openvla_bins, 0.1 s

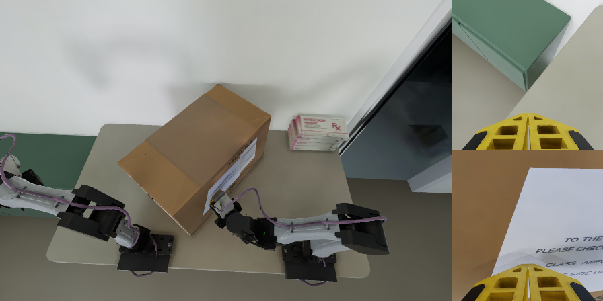R -44 181 790, -65 -43 63, 71 -63 30, 0. L -642 105 726, -39 -6 92, 80 -51 31, 0. Camera 938, 1 -53 -85

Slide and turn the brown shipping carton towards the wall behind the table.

122 127 128 129 130 129 0 128 128 128 128 128 128 0
